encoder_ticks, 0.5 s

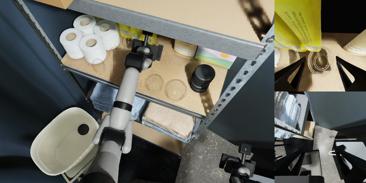R joints 44 17 16 -138 11 58 -3, 359 -287 -219, 56 -7 -83, -13 -99 0, 89. L joints -33 1 -4 -74 9 50 -6, 757 140 49, 79 -16 -59, -20 -98 -1, 88. Torso joints 706. Base. Camera 169 67 743, 45 13 -88, 14 -99 -7
2544,2237,2229,483,2169,2712,2009,89,1675,2057,2003,1201,2154,2616,1985,88,706,0,0,2048

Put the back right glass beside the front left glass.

2544,2237,2229,483,2169,2712,2009,89,1673,2054,2003,1206,2153,2612,1978,90,706,0,0,2048
